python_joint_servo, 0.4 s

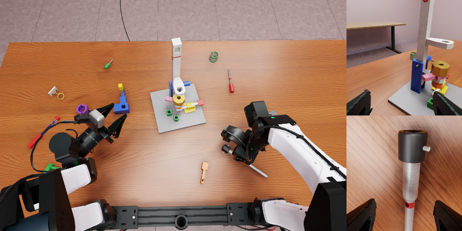R joints 5 86 46 -55 -6 -49, 201 -217 58, -9 10 -99, 80 -59 -13, 53. L joints 19 88 13 74 60 0, 320 206 189, 75 -66 0, -66 -75 1, 57. Camera 58 35 795, 37 -1 -93, -2 -100 1
right.servo_j([0.092, 1.493, 0.795, -0.968, -0.108, -0.855])
right.gripper.move(0.053)
left.servo_j([0.331, 1.541, 0.220, 1.296, 1.044, 0.006])
left.gripper.move(0.057)

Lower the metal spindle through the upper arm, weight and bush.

right.servo_j([0.088, 1.482, 0.792, -0.959, -0.115, -0.851])
right.gripper.move(0.052)
left.gripper.move(0.058)
